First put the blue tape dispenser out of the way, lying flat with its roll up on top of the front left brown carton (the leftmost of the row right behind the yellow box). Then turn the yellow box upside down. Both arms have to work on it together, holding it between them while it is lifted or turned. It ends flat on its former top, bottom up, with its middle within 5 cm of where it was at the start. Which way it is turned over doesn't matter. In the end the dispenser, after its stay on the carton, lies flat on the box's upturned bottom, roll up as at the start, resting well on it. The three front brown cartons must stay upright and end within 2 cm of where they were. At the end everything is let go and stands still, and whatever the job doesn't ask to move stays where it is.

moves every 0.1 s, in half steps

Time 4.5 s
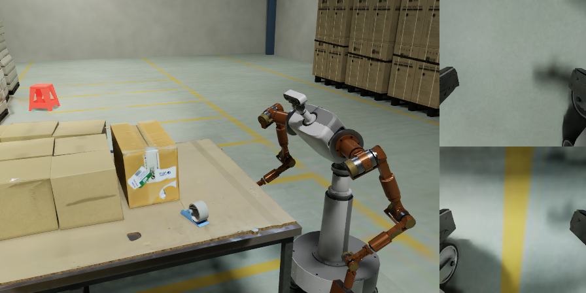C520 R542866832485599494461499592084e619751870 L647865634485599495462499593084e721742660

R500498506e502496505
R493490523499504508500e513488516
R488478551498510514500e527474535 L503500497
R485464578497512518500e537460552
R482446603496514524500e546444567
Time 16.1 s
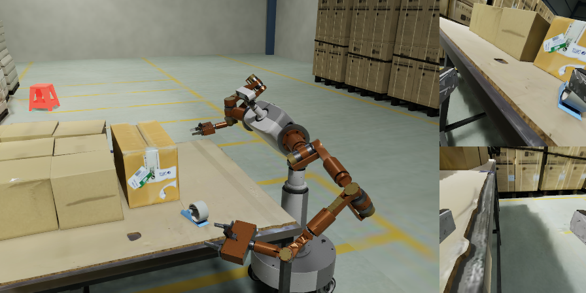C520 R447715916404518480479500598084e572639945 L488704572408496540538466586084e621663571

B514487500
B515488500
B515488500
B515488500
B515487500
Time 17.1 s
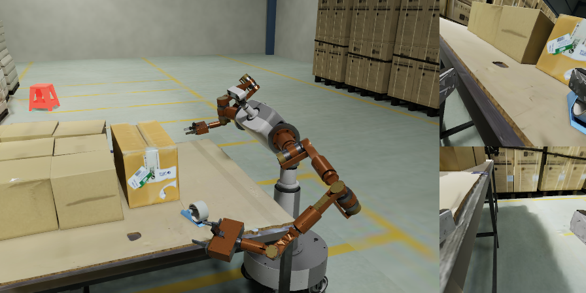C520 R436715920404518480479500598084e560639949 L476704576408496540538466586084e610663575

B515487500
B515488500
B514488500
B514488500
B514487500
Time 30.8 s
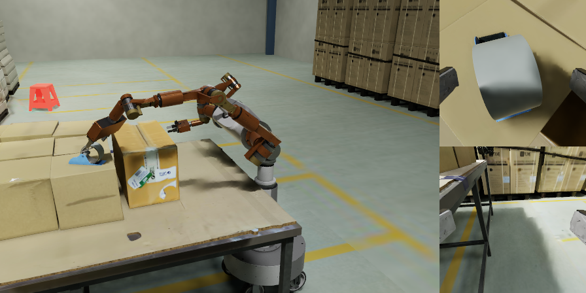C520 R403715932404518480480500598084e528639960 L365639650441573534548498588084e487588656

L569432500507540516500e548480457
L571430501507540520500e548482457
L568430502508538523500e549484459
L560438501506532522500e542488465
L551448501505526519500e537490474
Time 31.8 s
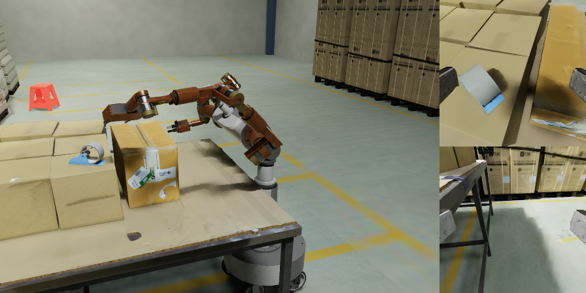C520 R403715932404518480480500598084e528639960 L387618651445555563579509561084e502583643

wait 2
L500502500e500500500
L500508500499502502500e499502497
L503516497498506504500e497506492
L503526497498510504500e495510487
L503536497498512506500e492514484
L504544495497514507500e492514482
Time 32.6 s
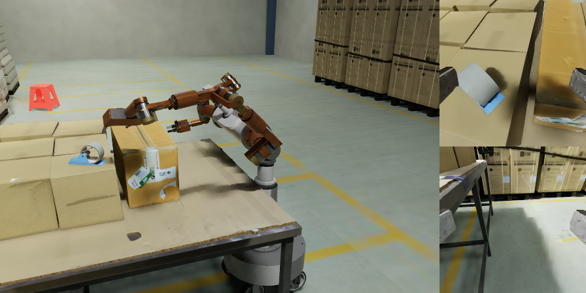C520 R403715932404518480480500598084e528639960 L387624651448554566583515554084e501585640

L506550496497516507500e491518479
L508556497498516510500e493520475
L510560497497518512500e493522474
L512562496497520514500e490526472
L516568498498522516500e491528470
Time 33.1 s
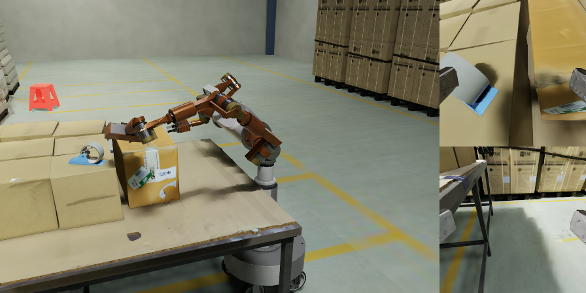C520 R403715932404518480480500598084e528639960 L390639650454550573589527537084e498591634

L518570499499522519500e489532468
L520570499501522520500e490534466
L523568501500522522500e492536467
L525570502499524523500e493536465
L527568502501522524500e494538463
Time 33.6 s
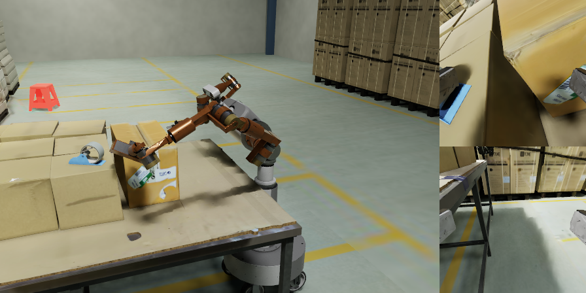C520 R403715932404518480480500598084e528639960 L396657651461542582587547517084e496600625

L529566503502520527500e497538464
L531562504501520529500e499538465
L533560505503518529500e501540466
L533556505502518531500e503538467
L535552504502516531500e505538467
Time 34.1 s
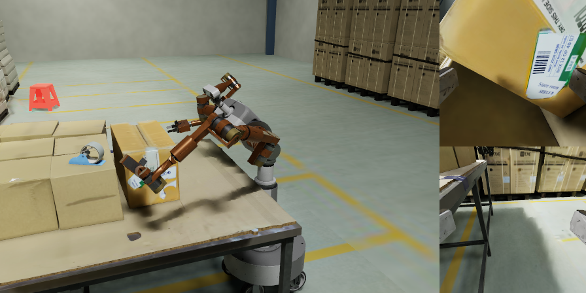C520 R403715932404518480480500598084e528639960 L404673652467530589571571503084e496610616

L535548504504514532500e506536468
L535544504504512534500e508536471
L535540504504510534500e510534470
L533536505504508532500e511534472
L531532504504506532500e511532474
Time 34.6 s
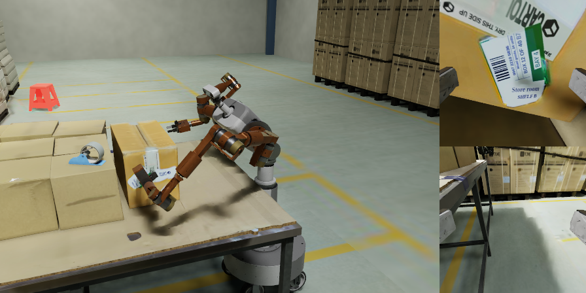C520 R403715932404518480480500598084e528639960 L413683654469517593544590499084e499619608

L533528503504506532500e512530475
L532524502503504529500e513526477
L528522501501502529500e513524479
L525518502502502527500e514522482
L523514501501502524500e511520483
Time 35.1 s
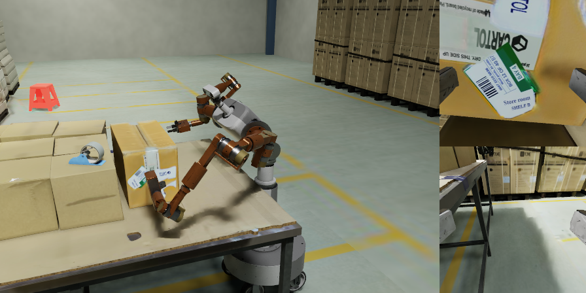C520 R403715932404518480480500598084e528639960 L421689654469506595517599499084e502626603

L522514500500500522500e512516486
L517510500501500518500e512514487
L515508500502500516500e509514489
L513506501501498513500e507508492
L509504499501498509500e507504494
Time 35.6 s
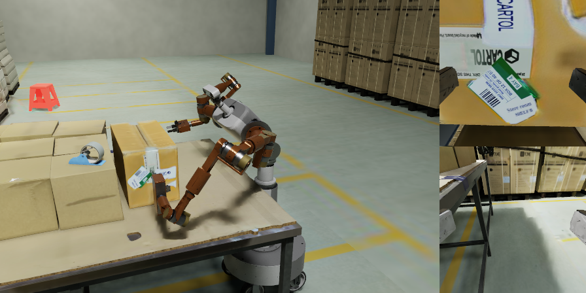C520 R403715932404518480480500598084e528639960 L425691655468501595501600500084e504629600

L504502500e503504497
Le501502498
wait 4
R495498496502498501500e497502503
R481496488507492503500e480504513
R466492478514482508500e456506528
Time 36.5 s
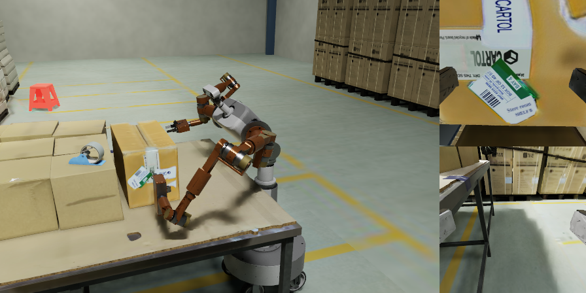C520 R401714930404517476475496597084e524639962 L425691655468500595500600500084e504629600

R450488463519472512500e434506540
R437486448524464514500e414508547
R426482431528458520500e391508551
R422480416531454525500e373512548
R418480398532448528500e357514543
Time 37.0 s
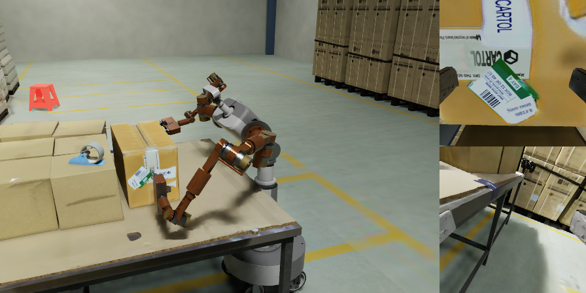C520 R382710912417510446446466577084e497642974 L425691655468500595500600500084e504630600

R422478380532444532500e342516533
R425476361530440538500e328520521
R434478350528440544500e321524505
R441476336524440547500e315526488
R457476329520440547500e318526469
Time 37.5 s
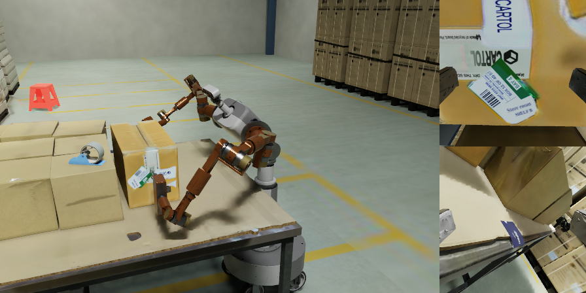C520 R364703874455503411438427529084e452647975 L425691655468500595500600500084e504630600

R473476323515442547500e323526452
R486476322511446548500e332528436
R501474321505446547500e340528422
R514476328502448544500e354528413
R523478341501454541500e373526408
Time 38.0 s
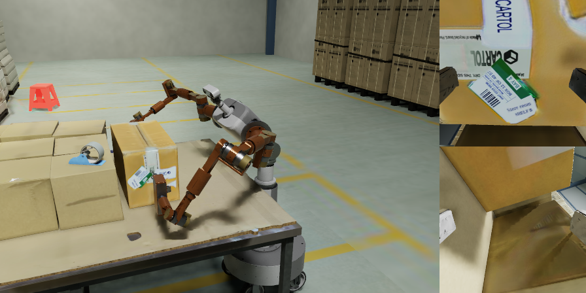C520 R363696828502500400470405499084e410654957 L425691655468500595500600500084e504630599

R531480355498460538500e393526407
R535480372495464535500e410522409
R534478391492470529500e426518418
R530484415494478521500e445514432
R523488438496484516500e464510451
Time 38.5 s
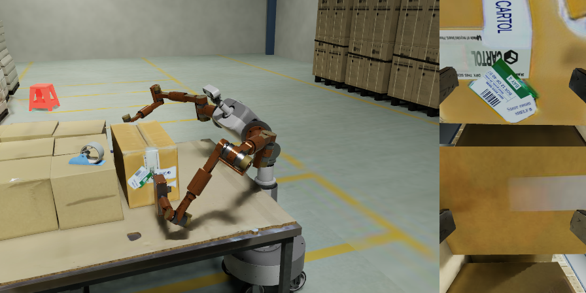C520 R371691799529500404497400499084e390659937 L426691654468500595500600500084e505630599

R515492463496490509500e478506469
R505498487e492502488
hold
hold
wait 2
R505500489 L497500512
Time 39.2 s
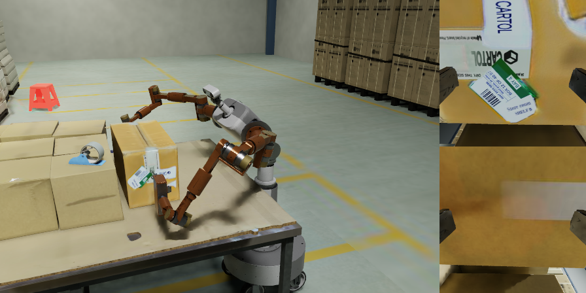C520 R372690795532499405500400501084e387660933 L426691655468500595500600500084e505629599

R509500478 L493500523
R513500473 L492498525
R513500473 L492498525
R512500475 L491500527
R512500475 L491500527
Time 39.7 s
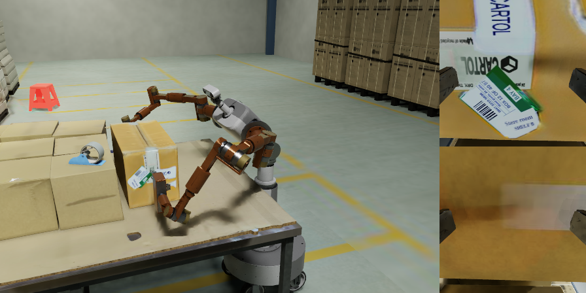C520 R375691789532500405500400501084e385661930 L424692661468500595501600500084e503629601

R512500475 L491498527
R508500480 L494498521
R508500480 L492500520
R510500476 L490500524
R511500472 L491498527
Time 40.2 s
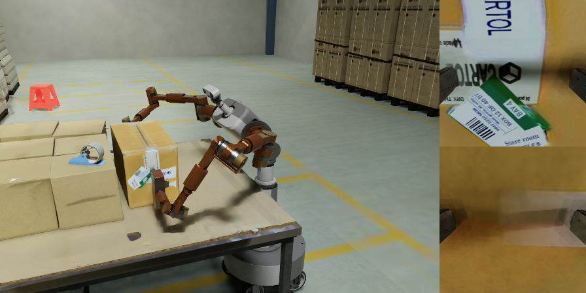C520 R378691783532500405500400500084e383662926 L421691668468500595500600500084e500628603

R508500481 L495500517
R505498489 L495500511
R505498487 L495498511
R504500491 L497500507
R502500496 L497500503
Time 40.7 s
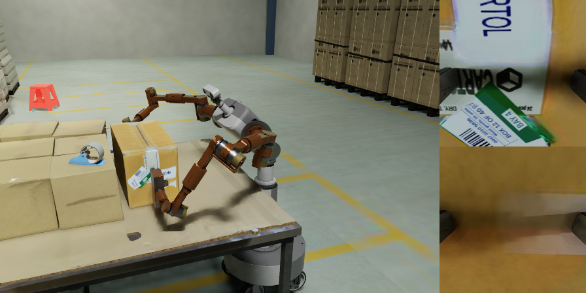C520 R378691781531500405500400500084e383662925 L420691670468500595501600501084e499627603

R504488500 L501488503
R509476499 L505476504
R509476499 L507474505
R516476502 L510476506
R522478505 L514478508
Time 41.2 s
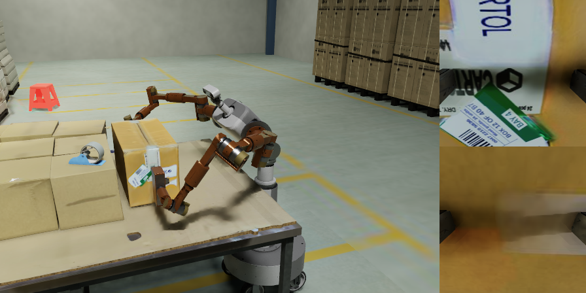C520 R380688781531501405500400499084e384660927 L422689670467502594501600499084e502625602

R526478506 L518478509
R524480505 L518476509
R526480506 L518476509
R524480505 L516478509
R522480505 L516478509
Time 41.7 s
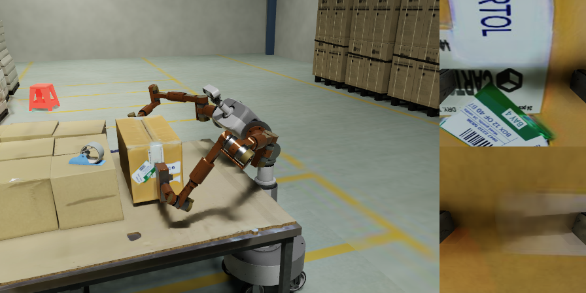C520 R386684783531501405500400499084e386658930 L426685672466502594501600499084e508622601

R524478505 L517474507
R524476505 L518474509
R523476507 L518474509
R523478507 L518476509
R524478505 L518474509
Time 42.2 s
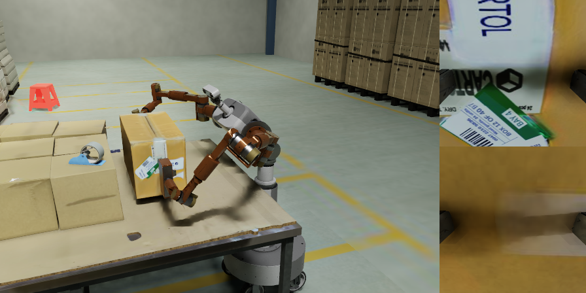C520 R392679786531500405500400500084e388656934 L429680674467501594501600499084e513619600

R524478505 L518474509
R516484504 L512482507
R506492500 L505488504
R503496499 L501492503
R503494499 L503494503
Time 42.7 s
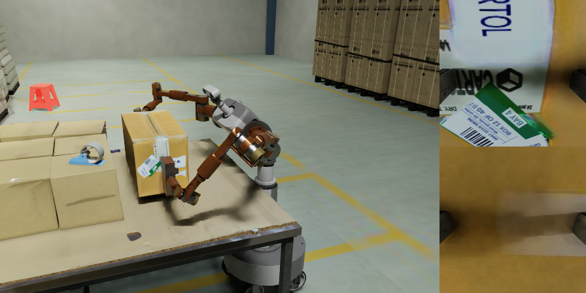C520 R394677785531500405500400500084e389655935 L432678673466502594502600499084e517618599

R503494497 L502494505
R503496497 L500492504
R503496499 L501492503
R504496500 L503494503
R503496499 L502494505
R503496499 L502492505
R503494499 L502492505
R503494499 L500494504
R503494499 L501492503
R503496499 L503492503
R504496500 L502492505
R503496499 L502494505
R503496499 L502494505
R503486499507500483500 L501484503506502485500
R502478501511500468500 L502476501513502469500
R504474502511500463500 L501472503513502464500
R503476499511500463500 L503474503512500466500
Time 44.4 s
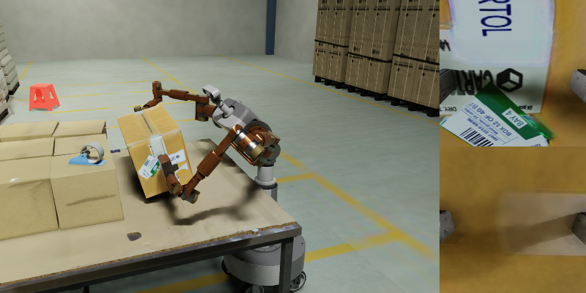C520 R394674785531501405477403492084e389653935 L432675673467502594525597507084e517616600

R503484499512500466500 L501482503514500467500
R503490499513500464500 L501488503514502465500
R503494499511500463500 L501492503513502464500
R503494499511498463500 L501492503512500466500
R503494499513498464500 L500492504512500466500
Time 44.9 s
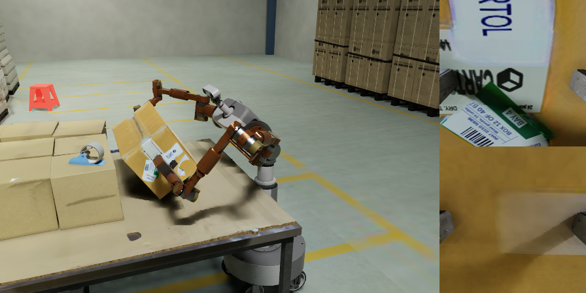C520 R394673785531501405445419481084e389650935 L432674673467502594556581518084e515613602

R503494499513500464500 L500492504513500464500
R503494499511500463500 L501492503514500465500
R503494499511500463500e499478493 L501492503514500467500
R503494499513500464500e499474493 L501494503513502464500
R503492499512498466500 L501492503513502464500
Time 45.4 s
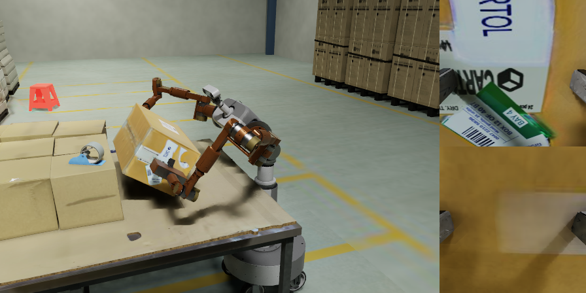C520 R394674785530501405420446474084e389646934 L432674673467501595580554527084e513611605

R503492499510500465500 L500492504512500466500
R503494499511500463500 L500492504513500464500
R503494499511498463500 L501492503514500465500
R503494499511500463500 L501492503514500465500
R503492499513500464500 L501494503513500464500
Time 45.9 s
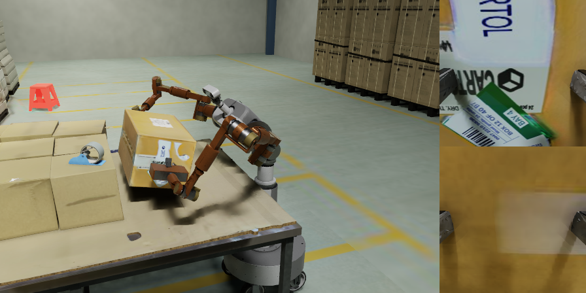C520 R394674785530501405407480470084e389644933 L432674673467501594593519532084e511609607

R503492499513498464500 L501492503513500464500
R503492499510500465500 L500492504513502464500
R503494499510500465500 L498492504513502464500
R503494499513500464500 L499494502512500466500
R503494499513500464500 L501494503513500464500
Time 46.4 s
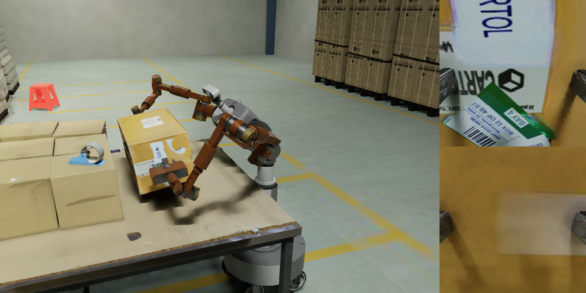C520 R394674785530501405406517470084e389641932 L432674673467502595593482532084e508607610

R503492499511498463500 L501492503514500465500
R503492499511498463500 L500492504514500465500
R503492499511500463500 L500494504513500464500
R503494499511500463500 L501494503512500466500
R504494500513500464500e500474489 L499494502512500466500
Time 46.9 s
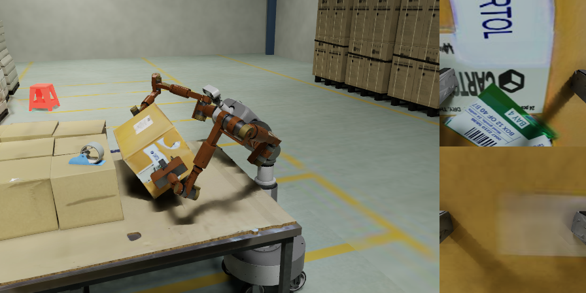C520 R394674786530501405418552475084e388637930 L432674674467501594580448529084e506605613

R503492499513500464500e500472489 L499494502513502464500
R503492499510498465500 L501492503513502464500
R503494499510498465500 L500494504513500464500
R503494499511500463500 L500494504513500464500
R503492499511500463500 L501492503513500464500
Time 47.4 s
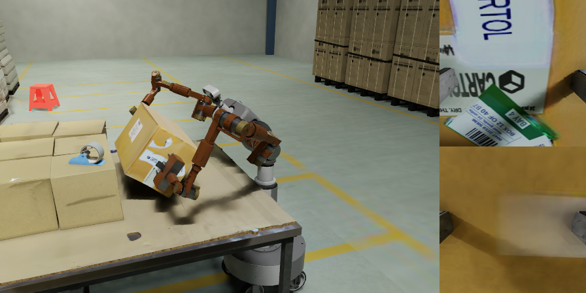C520 R394674786530501405442579482084e388633927 L432674674467501595557420521084e503604616

R503502499513500464500 L501504503513500464500
R503514499513500464500 L498514504514500465500
R503518499511500463500 L499518502513500464500
R503518499510500465500 L501520503513500464500
R499518497511498463500 L495520502513500464500
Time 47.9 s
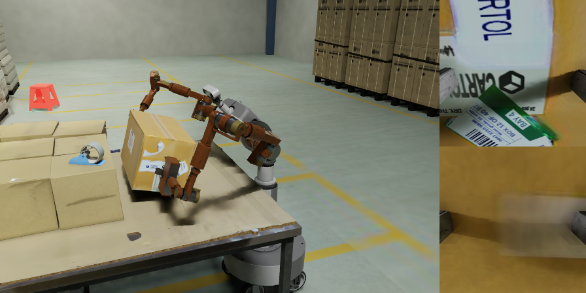C520 R394679786530501405473596493084e387632924 L432679674467501594526404510084e498606618

R493518495511498463500 L489520500513500462500
R488516493511500468500 L486516498511502468500
R483514493510500470500 L482516497510502470500
R487508495507500477500 L486510498509500478500
R488510493502500490500 L486510498504500491500
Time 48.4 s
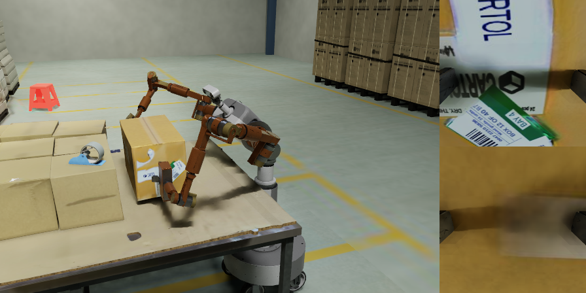C520 R390685784530502405499600502084e384631918 L428684672467501595500400501084e491611620

R486512492 L482514497
R483514493 L482514497
R483512493 L484516496
R490508494 L486510497
R490510494 L486510498
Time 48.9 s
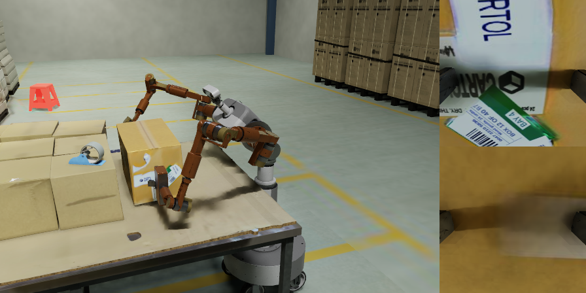C520 R386689783531501405500600501084e381634914 L424689671467501595499400501084e487616621

R485512494 L484514498
R481514492 L482516497
R481516492 L482518497
R485514494 L486512498
R489508506 L497504492
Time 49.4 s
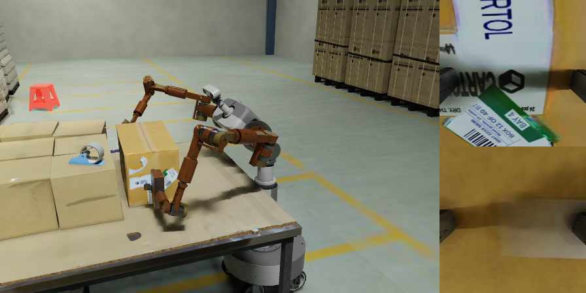C520 R384691782533499406501600499084e380636911 L420692669467500594501400501084e483620621

R489502517 L504500484
R488500519 L505500483
R495500511 L504500491
R495492513 L505492487
R494486519 L506486481
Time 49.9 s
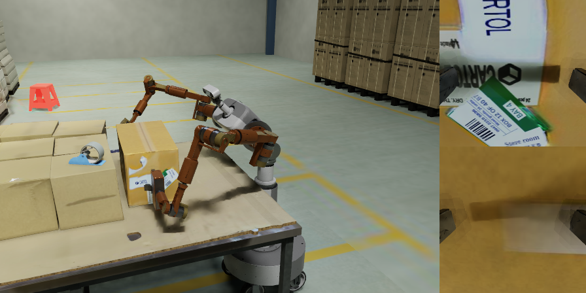C520 R381690785532500405500600500084e381635913 L421691666468500595500400500084e484621620

R493484523 L507484477
R491484522 L507484477
R493484523 L507482477
R493482523 L507482479
R492486519 L505486483
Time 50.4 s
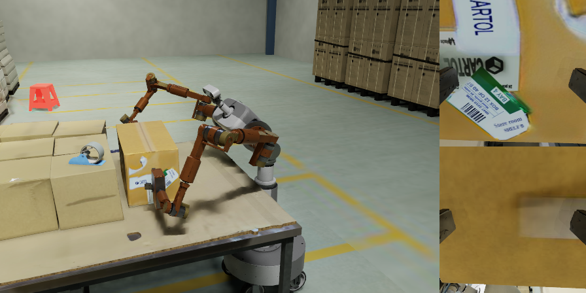C520 R379686791532500405500600500084e383633918 L423687660468500595500400500084e488619617

R496492509 L502494490
hold
hold
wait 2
L492494499493502501500e501488507
L472480495469506507500e505458524
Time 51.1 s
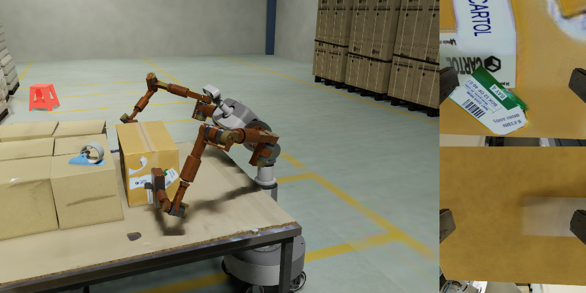C520 R379686791532500405500600500084e384632919 L422686658469506595501400506084e490615619

L446454480441506517500e517418548
L422416453420502526500e533390568
L410370424408496534500e552376580
L408322402404488539500e569376585
L424292395414482540500e577392581
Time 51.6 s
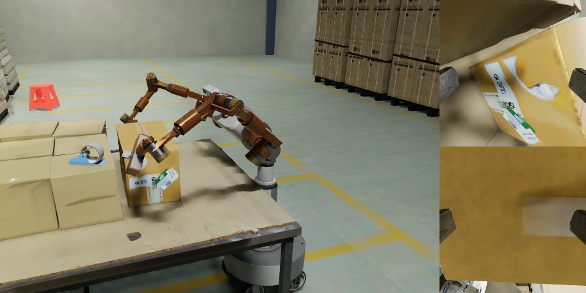C520 R379686791532500405500600500084e384632919 L401655640456561565521436574084e500589636

L450304412433482537500e570418567
L478364448459486526500e549448544
L494444482485494511500e523478518
L499490497
hold
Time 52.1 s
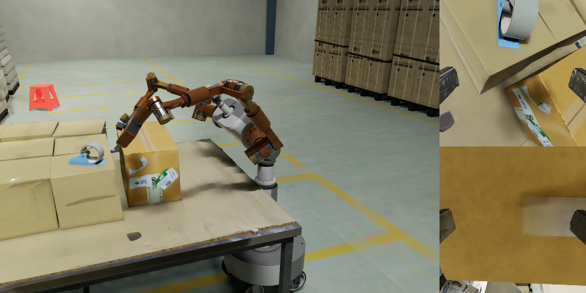C520 R379685791532500405500600500084e384632919 L396632630442568544522460589084e508579646

hold
hold
L462502515484496498500e473498534
L375508552451486497500e418502609
L314508605433484505500e385514664
L345504613446494510500e409522640
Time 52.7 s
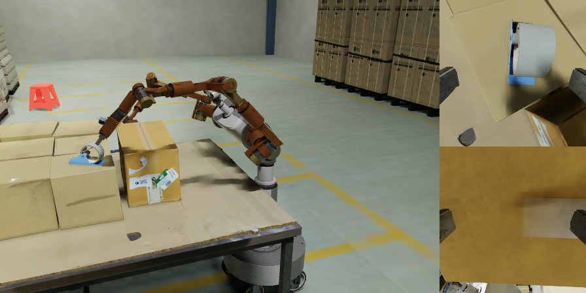C520 R379685791532500405500600500084e384632919 L374633639438577517512489599084e496580663

L433504563476502505500e461514564
L488504514
L501500496
hold
hold
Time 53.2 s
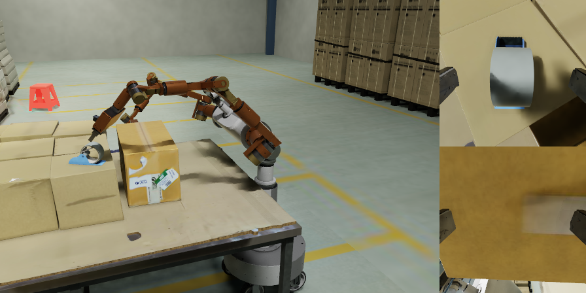C520 R379685793531500405500600500084e385632920 L364634649437577510514499599084e488583672

hold
hold
L466536504e469526496
L406610514e413578491
L402632518501502498500e405592489
L452574511e451552493
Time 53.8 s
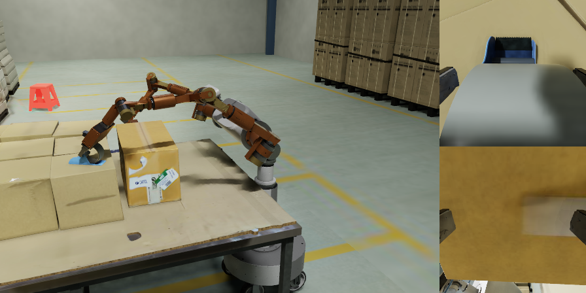C520 R379686792531500405500600500084e384632920 L350652651437577509515500599084e476594671

L490520503
hold
hold
hold
hold
L500498500500500500460
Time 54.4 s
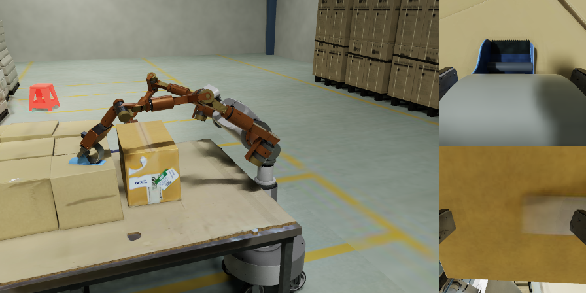C520 R379686792531500405500600500084e385632920 L349653651437577510515500599084e475595671

L502498501500500500460
L502498501500500500460
L500500500500500500460
L500500500500500500460
L503500499500500500460
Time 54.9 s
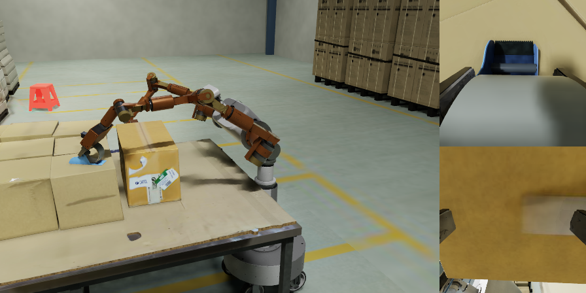C520 R379686792531500405500600500084e384632920 L348653651437577509515500599057e475595671

L501486498
L500474500
L500472500
L501472498
L501470498
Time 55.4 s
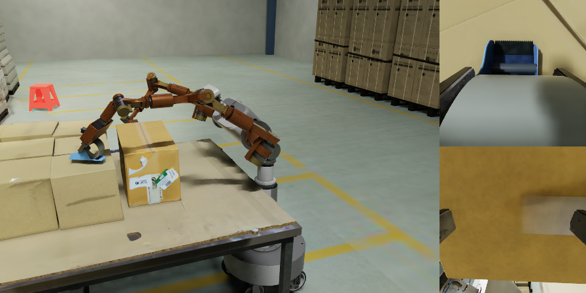C520 R379686792531500405500600500084e384632920 L349647652438577510515500599057e475595670

L500472500
L500470500
L501470498
L499482497
L498494499
